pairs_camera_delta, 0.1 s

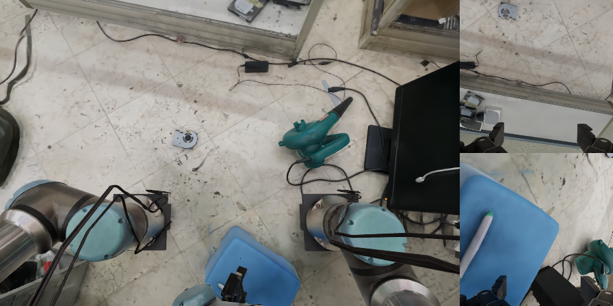R 38 349 674, 42 -37 83, -2 -91 -40, 87. L -332 -245 363, 2 -34 94, -100 -1 1, 88. Camera 941, -2 -17 -99

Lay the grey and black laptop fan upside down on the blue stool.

R: position x=-20 y=-40 z=-35 rotation rx=+8.0 ry=+17.4 rz=-17.0 grip=+1
